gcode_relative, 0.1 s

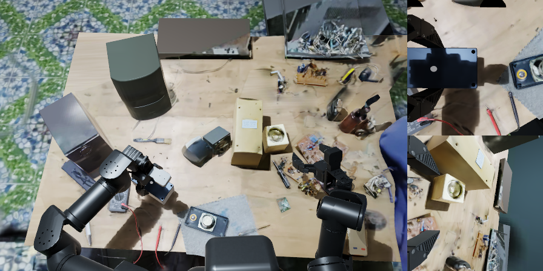R 482 -338 167, 78 23 -58, 27 -96 -2, 108. L 394 279 70, -4 -4 -100, -81 58 1, 80. Camera 78 57 1282, 40 0 -92, -4 -100 -2

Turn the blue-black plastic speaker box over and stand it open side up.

T2 G91 G1 X0.8 Y-0.2 Z3.7 A0.0 B0.0 C0.0 S38.7
